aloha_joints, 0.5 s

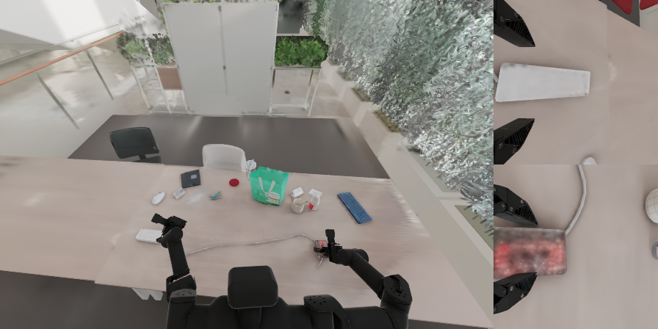R joints -38 -83 66 -97 -98 32 -17, 421 -477 24, 42 0 -91, -1 -100 0, 75. L joints -28 15 22 -79 53 33 80, 477 599 97, 7 68 -73, 99 -10 0, 108. Camera -51 0 1299, 70 2 -71, 3 -100 -1
[-0.486, 0.253, 0.379, -1.374, 0.933, 0.582, 1.397, 1.00, -0.661, -1.452, 1.153, -1.698, -1.705, 0.550, -0.290, 0.70]

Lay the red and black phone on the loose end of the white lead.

[-0.486, 0.253, 0.378, -1.374, 0.933, 0.582, 1.397, 1.00, -0.658, -1.424, 1.159, -1.665, -1.691, 0.538, -0.285, 0.51]
